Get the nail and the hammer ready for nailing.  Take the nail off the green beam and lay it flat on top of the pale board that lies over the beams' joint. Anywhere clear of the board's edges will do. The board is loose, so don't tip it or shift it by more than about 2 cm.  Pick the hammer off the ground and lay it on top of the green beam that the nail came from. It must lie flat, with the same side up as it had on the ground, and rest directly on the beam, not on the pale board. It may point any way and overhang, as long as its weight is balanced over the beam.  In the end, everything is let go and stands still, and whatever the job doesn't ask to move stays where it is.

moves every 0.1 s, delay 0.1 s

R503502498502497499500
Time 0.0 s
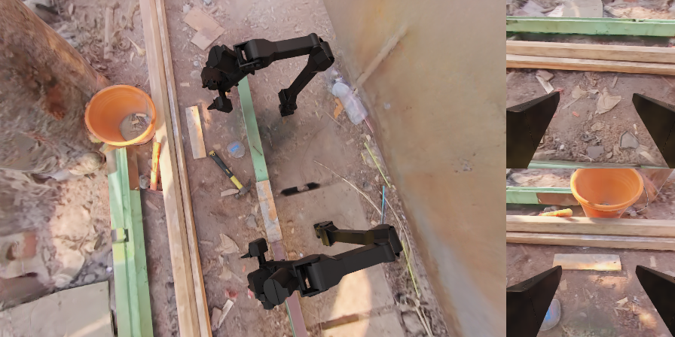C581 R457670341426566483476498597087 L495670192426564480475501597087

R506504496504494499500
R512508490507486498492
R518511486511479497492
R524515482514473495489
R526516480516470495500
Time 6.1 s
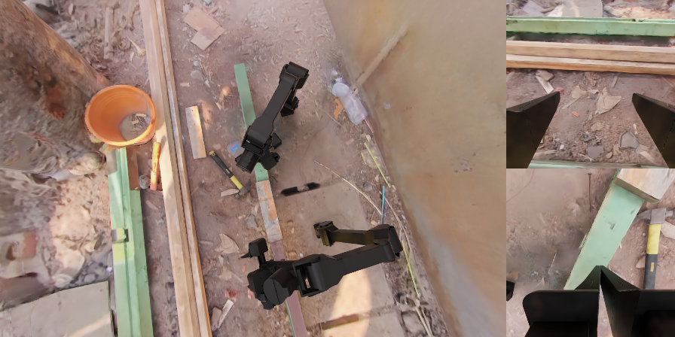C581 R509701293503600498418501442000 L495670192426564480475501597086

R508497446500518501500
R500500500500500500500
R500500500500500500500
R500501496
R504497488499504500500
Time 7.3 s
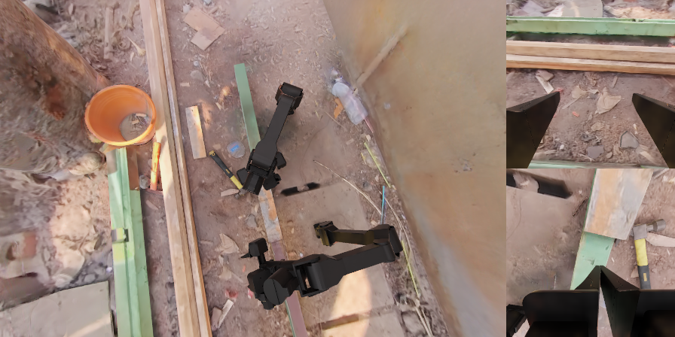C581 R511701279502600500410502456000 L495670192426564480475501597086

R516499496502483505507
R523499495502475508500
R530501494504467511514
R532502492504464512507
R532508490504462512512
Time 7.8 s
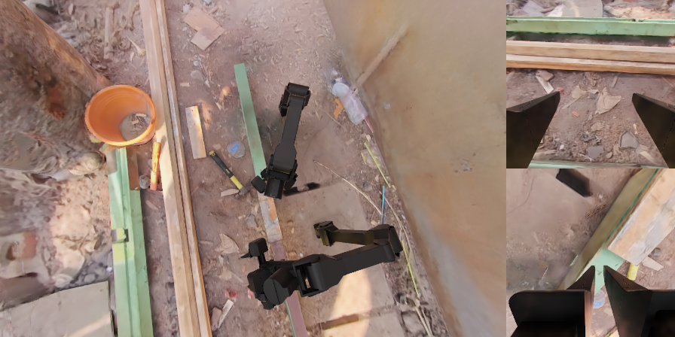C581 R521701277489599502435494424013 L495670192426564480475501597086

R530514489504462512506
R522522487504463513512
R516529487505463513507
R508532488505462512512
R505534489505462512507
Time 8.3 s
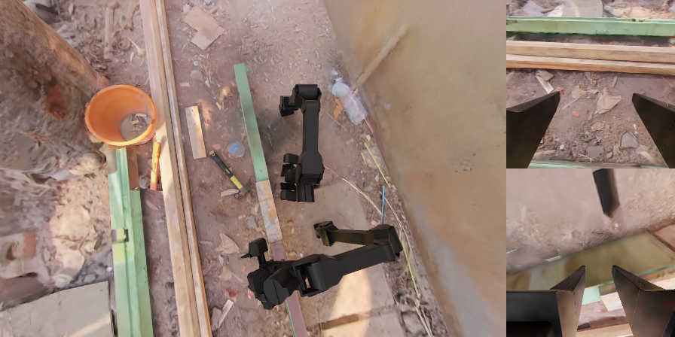C581 R532711272469595495497494400031 L495670192426564480475501597086

R500536490504466511505
R497536490503469510500
R496534493502482505500
R495532494501494502500
R497523495
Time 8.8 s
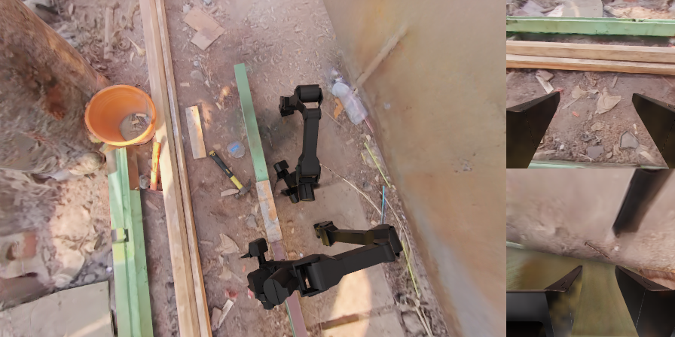C581 R530728267462591484544502410038 L495670192426564480475501597086

R498515498
R499507499
R500502500
hold
hold
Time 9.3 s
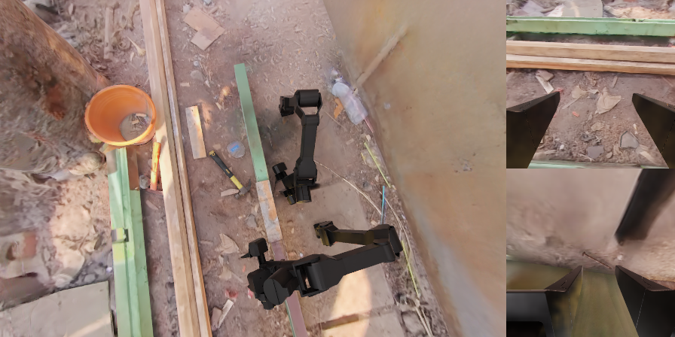C581 R530734266462591484543502410038 L495670192426564480475501597086

R498502499499500501500
R497503499
R496503499499500502500
R497502499
R496503500500500502500
R497503499500500502500
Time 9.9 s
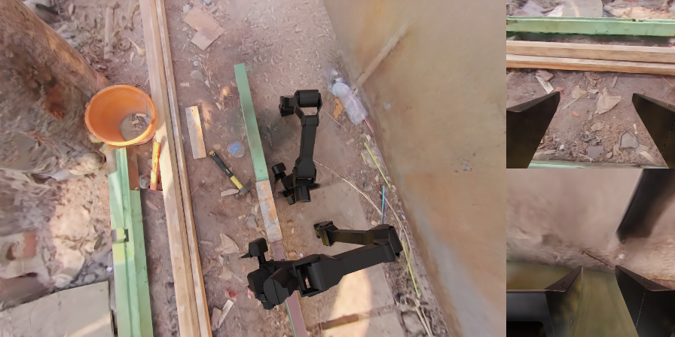C581 R528735266460590482543502410038 L495670192426564480475501597086

R497504499499500502500
R497502499
R499503500
R500504500
R500505500
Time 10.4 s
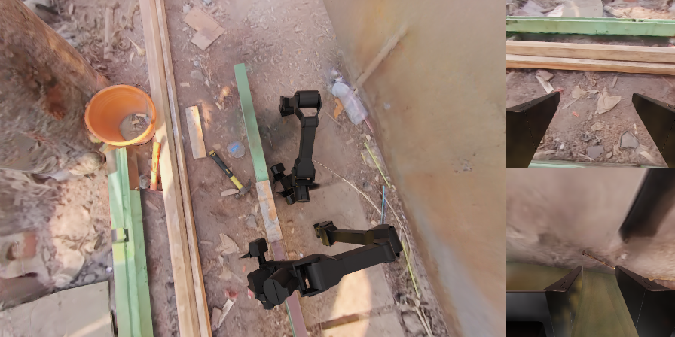C581 R527736265458589481543501410038 L495670192426564480475501597086

R500503500
R500503500
R500505500
R500505501
R500505500
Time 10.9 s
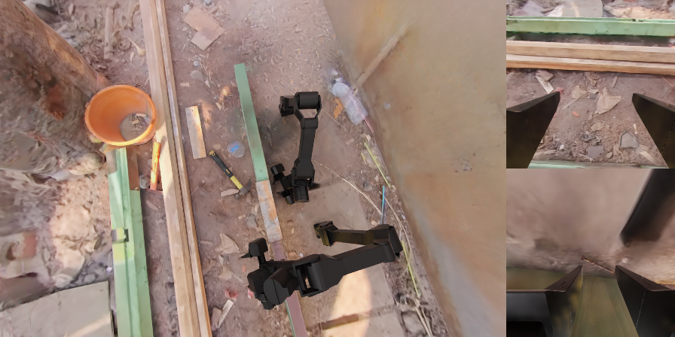C581 R527738265458589481543501410038 L495670192426564480475501597086

R500505501
R499503500
R500504501
R500504500
R501504501
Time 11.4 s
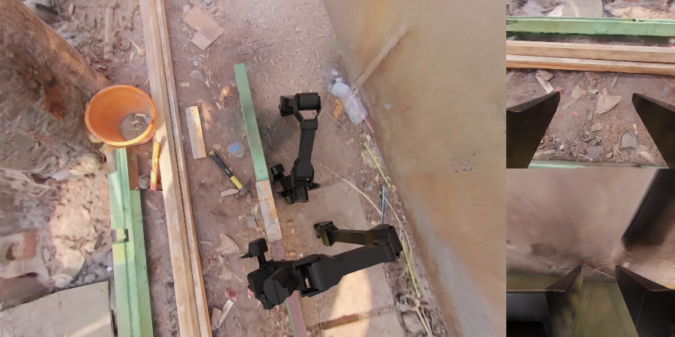C581 R527739265458589481543501410038 L495670192426564480475501597086

R500500500
hold
hold
hold
hold
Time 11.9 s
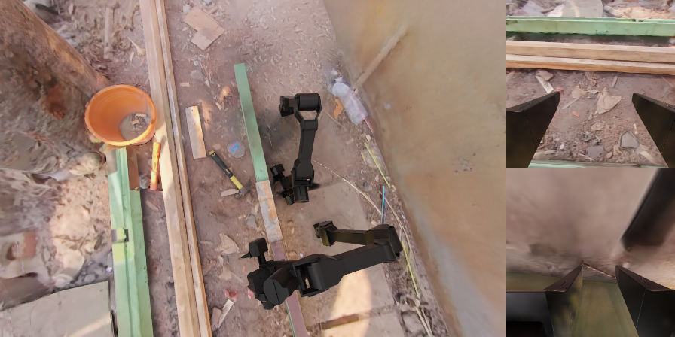C581 R527740265457589481543502410038 L495670192426564480475501597086

R500501500500500500488
R501501500501500500488
R500500500
hold
hold
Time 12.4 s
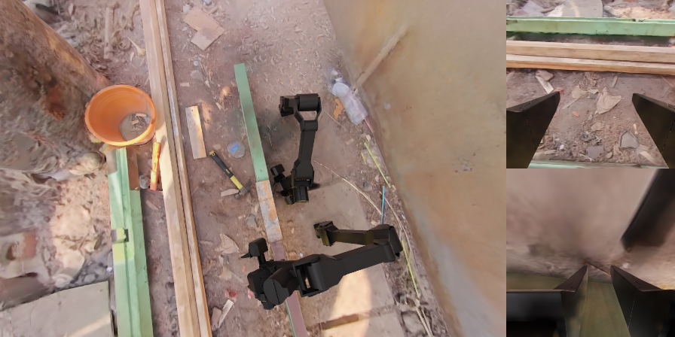C581 R527740265457589482543502410027 L495670192426564480475501597086

hold
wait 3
R501500501502500498494
R502501501504501495494
R504500500504503491492
R506500500505504489500
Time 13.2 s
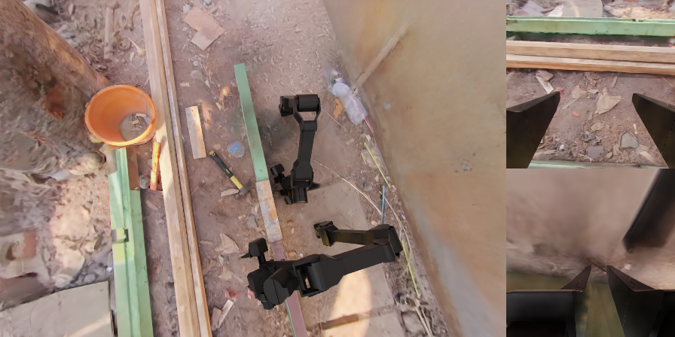C581 R527740266461591485542504409018 L495670192426564480475501597086

R507500501505506488492
R508501503505507488500
R509500502504507489500
R509501502504507489500
R507500502502505491500
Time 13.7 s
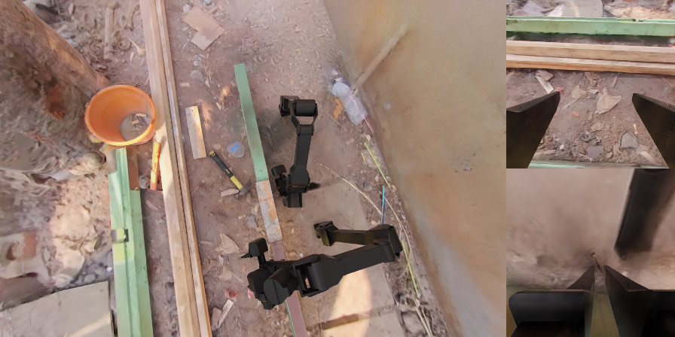C581 R531740266478598496533503406010 L495670192426564480475501597086

R505500501501504494500
R502500500501502497500
R501498499
R500498499
hold
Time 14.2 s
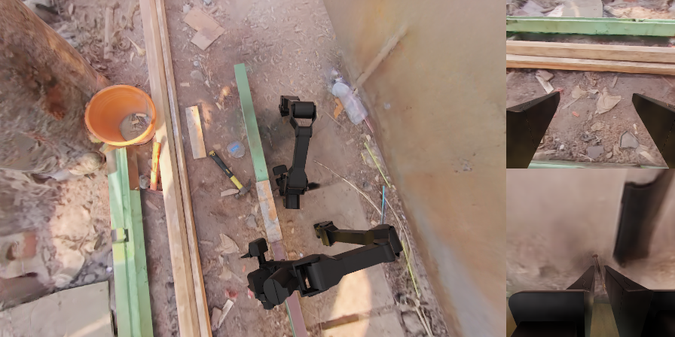C581 R533741267486599499528503404010 L495670192426564480475501597086

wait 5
R500499500501500497500
R500498499502499493500
R500501500502500492500
R500503500502500494500
R501504500501500497500
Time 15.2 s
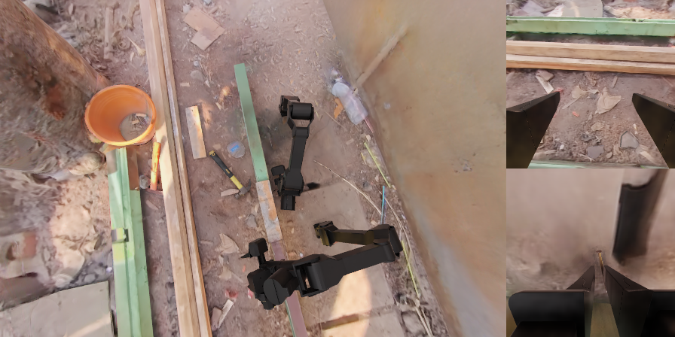C581 R533740267494600501528503404010 L495670192426564480475501597086

R500500500500500500500
R500500500
hold
hold
R500501500500500499489
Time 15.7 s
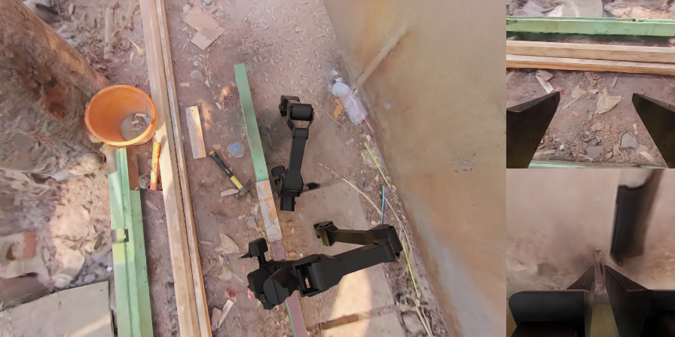C581 R533740266495600501528503404010 L495670192426564480475501597086

R500501500500500499490
hold
hold
hold
hold
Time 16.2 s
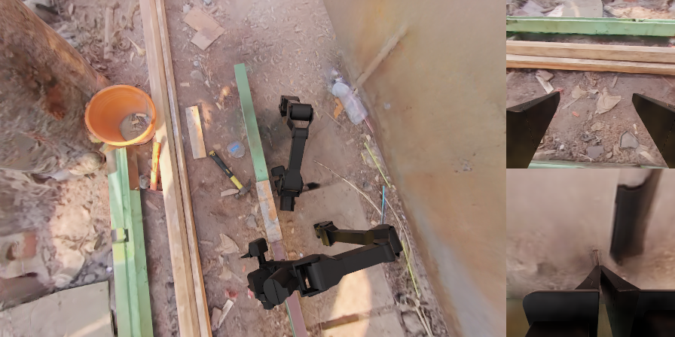C581 R533740266496600501528502404000 L495670192426564480475501597086

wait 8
R500498500500500500514
R500497500500500500506
R502497500500498501518
R503497499499496502509
R503497499499497501513
R501497499
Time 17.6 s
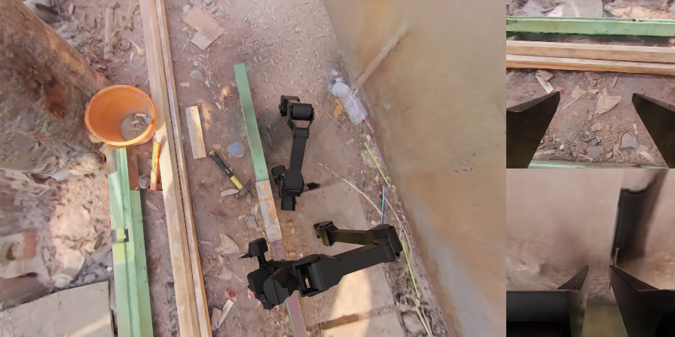C581 R533740267495600502531503405021 L495670192426564480475501597086

R499498499
R500498499
hold
R500497499
hold
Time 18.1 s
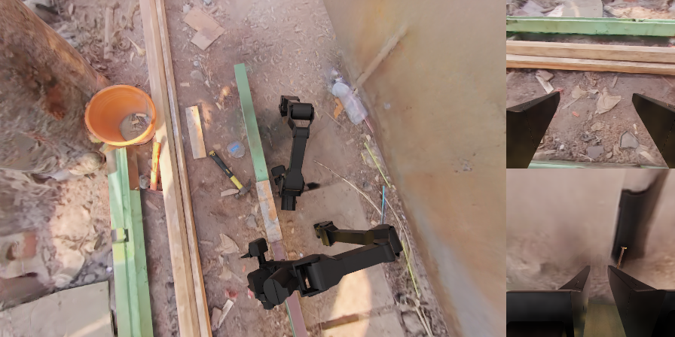C581 R533740267494600501531503405020 L495670192426564480475501597086

hold
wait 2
R501498495499502502500
R502498493500505502500
R502499488499509504500
R502501485499511505500
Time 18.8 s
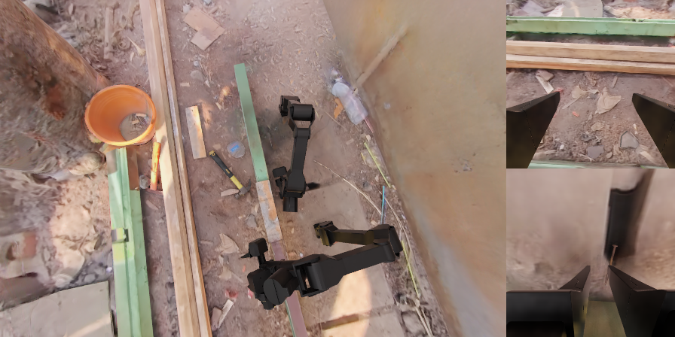C581 R534739264493600500527502404020 L495670192426564480475501597086

R502503488499508504500
R501502493499505502500
R500502497
R500501499
hold
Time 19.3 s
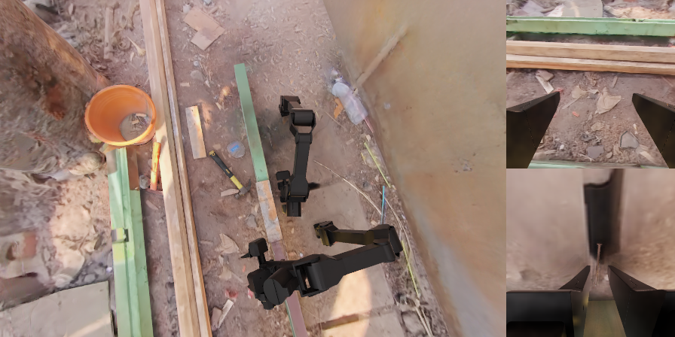C581 R535740261488599500517502401020 L495670192426564480475501597086

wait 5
R500502501500503501500
R499504501500505502500
R499503501500504502500
R500503500
R500504500
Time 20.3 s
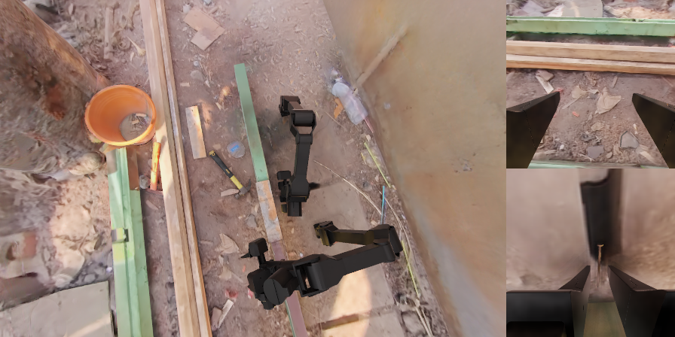C581 R535741261485599501512503401020 L495670192426564480475501597086

R500504500
R500504500
R500503500
R500504500
R500500500
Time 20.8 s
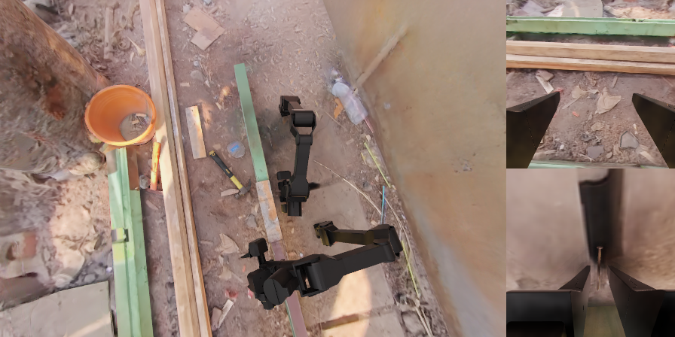C581 R535742261485599500512502401020 L495670192426564480475501597086

R500500500
R499500499
hold
hold
R500501500500500500490
R500501500499500500490
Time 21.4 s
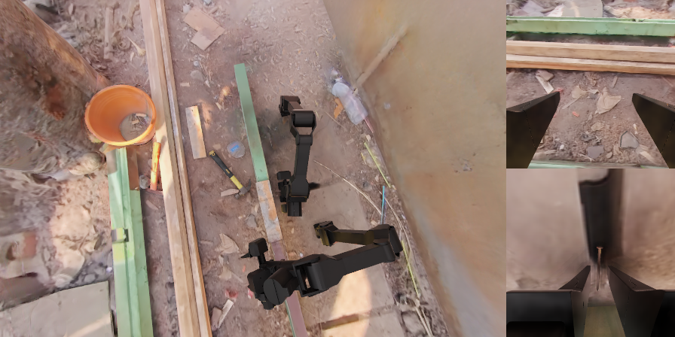C581 R535742261485599501512502401016 L495670192426564480475501597086

hold
R499501500
hold
R501501500
R500501500500500500491
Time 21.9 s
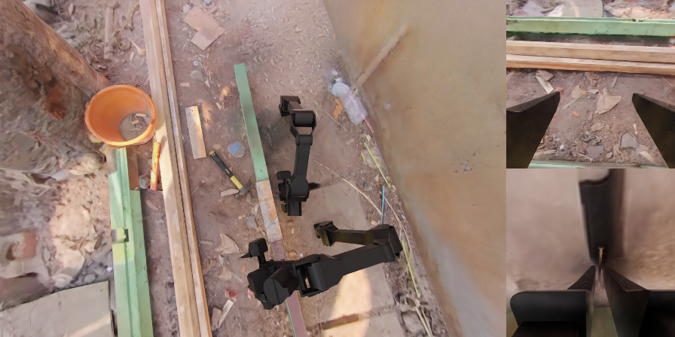C581 R535743261485599500512502401009 L495670192426564480475501597086

R499501501501500500491
R499500500
hold
hold
hold
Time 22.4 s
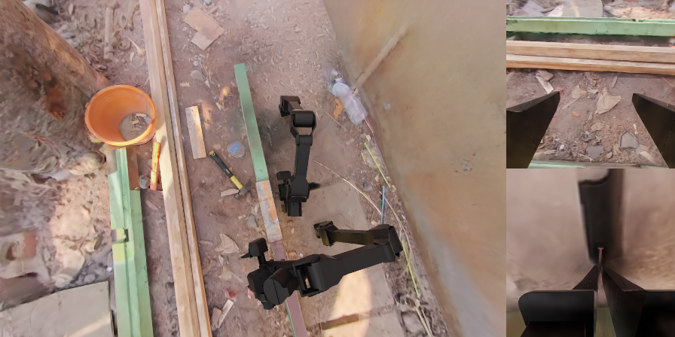C581 R535743261485599500513502401003 L495670192426564480475501597086

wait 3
R500495500
R500490501
R500476501
R500465500
R500455501498508500497
R501450501498515499497
R500450501496529497497
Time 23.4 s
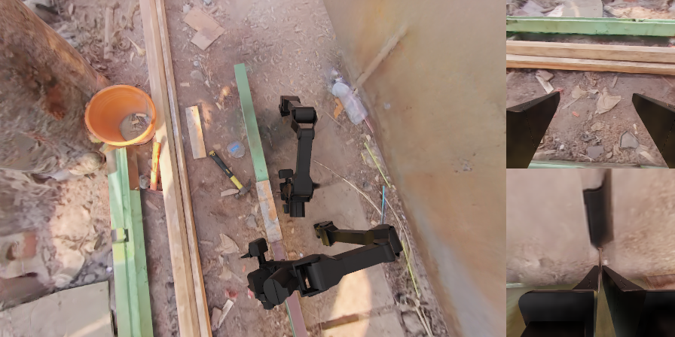C581 R535728261485599500507501400003 L495670192426564480475501597086

R500452500494539496497
R498455502493543495497
R496455501491543495497
R484463499491542494497
R474469496490542493497
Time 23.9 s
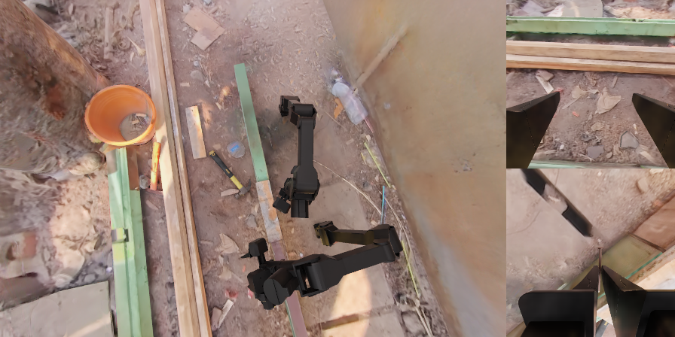C581 R535706261490599497443492418003 L495670192426564480475501597086

R463484495492541493497
R460496494493541493497
R466507495497534494497
R472510496499527495497
R484510498501513497497
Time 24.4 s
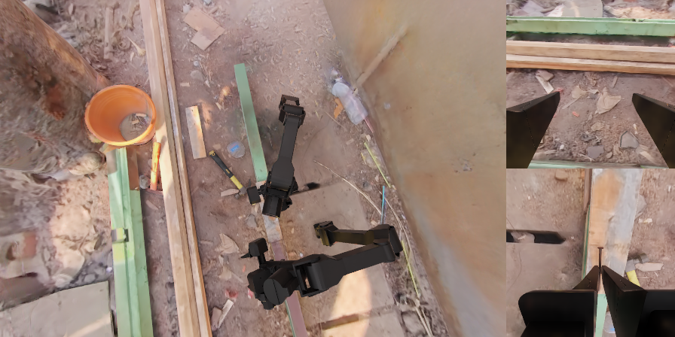C581 R519702257495599491404493473003 L495670192426564480475501597086

R490508499501505498497
R496504500
hold
hold
hold
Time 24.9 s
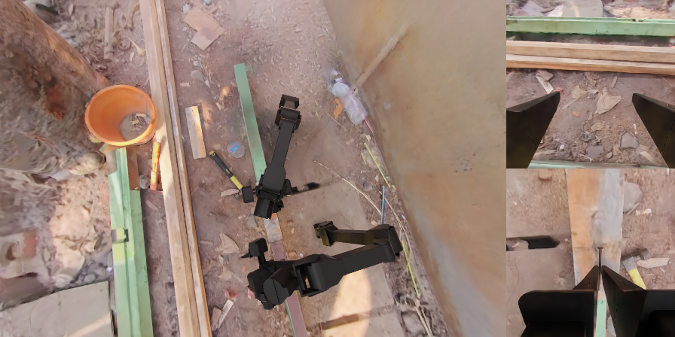C581 R515706256497600492402495480003 L495670192426564480475501597086

hold
R499498501
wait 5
R501502500
R501504500501500500497
R500504500
R500505499501500500497
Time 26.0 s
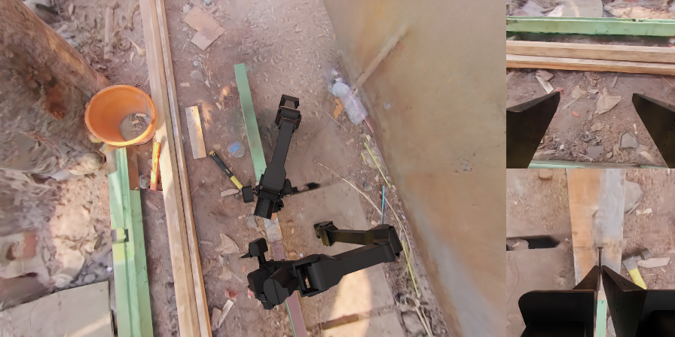C581 R516706257497600493402495480003 L495670192426564480475501597086

R500504500502500499497
R499503500
R500504500
R500505500
R500504500
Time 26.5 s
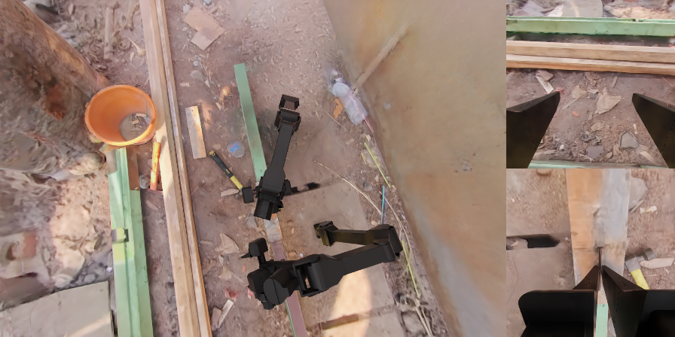C581 R516708257497600495402496480003 L495670192426564480475501597086

R500500500
R500500500
hold
hold
hold
